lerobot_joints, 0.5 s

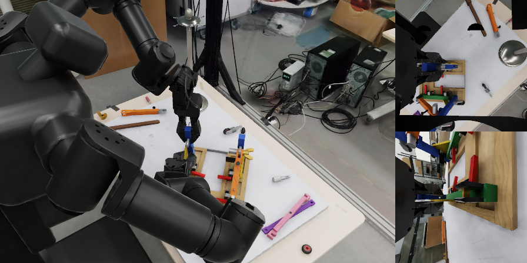R joints -51 -41 103 -111 116 -3 41, 375 66 65, 62 60 -50, -69 72 1, 21. L joints -110 27 -125 -121 -157 -40 51, 389 70 146, 0 0 -100, 70 -72 0, 20. Camera -52 -630 977, 40 59 -70, 83 -56 0
{"right_j1.pos": -50.9, "right_j2.pos": -40.7, "right_j3.pos": 103.4, "right_j4.pos": -110.9, "right_j5.pos": 116.3, "right_j6.pos": -2.6, "right_j7.pos": 40.9, "right_grip.pos": 19, "left_j1.pos": -109.7, "left_j2.pos": 27.1, "left_j3.pos": -125.2, "left_j4.pos": -120.9, "left_j5.pos": -156.9, "left_j6.pos": -39.7, "left_j7.pos": 50.8, "left_grip.pos": 19}

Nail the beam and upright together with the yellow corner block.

{"right_j1.pos": -50.9, "right_j2.pos": -40.9, "right_j3.pos": 103.4, "right_j4.pos": -110.9, "right_j5.pos": 116.3, "right_j6.pos": -2.6, "right_j7.pos": 40.9, "right_grip.pos": 20, "left_j1.pos": -109.8, "left_j2.pos": 27.1, "left_j3.pos": -125.3, "left_j4.pos": -121.0, "left_j5.pos": -157.0, "left_j6.pos": -39.8, "left_j7.pos": 50.9, "left_grip.pos": 32}
